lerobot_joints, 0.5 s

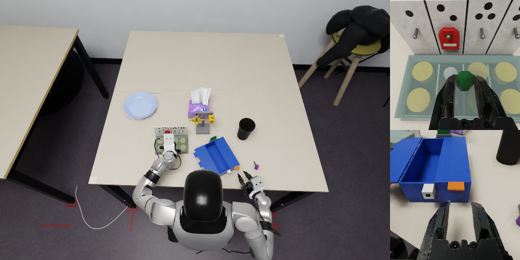R joints 27 -25 -14 -25 24 5 37, 214 -194 53, 86 41 -30, 43 -90 0, 27. L joints -34 45 -23 -10 -74 39 48, 376 157 47, 82 4 -58, 6 -100 0, 20. Camera -117 40 1077, 48 0 -87, 2 -100 1
{"right_j1.pos": 26.9, "right_j2.pos": -25.1, "right_j3.pos": -14.2, "right_j4.pos": -24.9, "right_j5.pos": 24.2, "right_j6.pos": 5.1, "right_j7.pos": 36.5, "right_grip.pos": 33, "left_j1.pos": -34.2, "left_j2.pos": 44.7, "left_j3.pos": -23.1, "left_j4.pos": -9.7, "left_j5.pos": -73.9, "left_j6.pos": 39.0, "left_j7.pos": 48.4, "left_grip.pos": 25}

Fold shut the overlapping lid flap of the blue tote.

{"right_j1.pos": 40.6, "right_j2.pos": -15.8, "right_j3.pos": -7.1, "right_j4.pos": -30.5, "right_j5.pos": 16.2, "right_j6.pos": -7.1, "right_j7.pos": 36.1, "right_grip.pos": 21, "left_j1.pos": -34.2, "left_j2.pos": 44.7, "left_j3.pos": -23.1, "left_j4.pos": -9.7, "left_j5.pos": -73.9, "left_j6.pos": 39.0, "left_j7.pos": 48.4, "left_grip.pos": 0}
